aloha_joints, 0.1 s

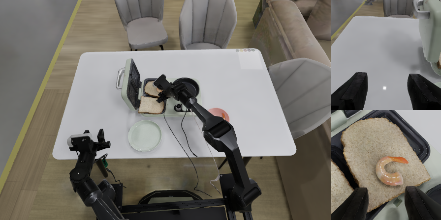R joints 35 134 -120 -2 40 -14, 518 45 106, 53 34 -78, 69 -70 17, 38. L joints 48 33 -17 -71 40 82, 226 334 218, 92 9 -37, 10 -100 -1, 43. Camera -84 15 957, 50 2 -87, 1 -100 -2
[0.834, 0.572, -0.292, -1.231, 0.704, 1.423, 0.52, 0.613, 2.346, -2.099, -0.029, 0.694, -0.245, 0.46]

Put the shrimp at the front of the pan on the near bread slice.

[0.834, 0.572, -0.292, -1.231, 0.704, 1.423, 0.51, 0.620, 2.199, -1.928, -0.025, 0.581, -0.246, 0.46]
